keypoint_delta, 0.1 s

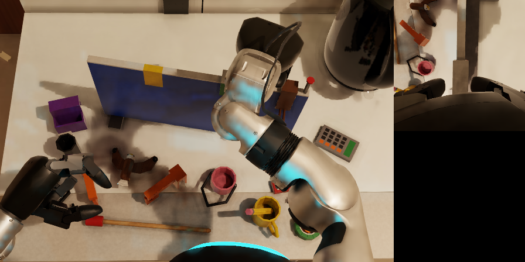R 84 649 376, -27 96 4, 15 0 99, 31, tips -30 64 127, -28 102 122, -56 44 54. L -120 687 197, 88 46 -9, 29 -39 87, 27, tips 7 68 130, 3 101 134, 43 41 59. Camera 871, 2 92 40, 100 -2 0

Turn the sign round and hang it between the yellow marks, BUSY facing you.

R501519500499499495503499508t500500500 L500500500502498506498503494t500501500i500500500
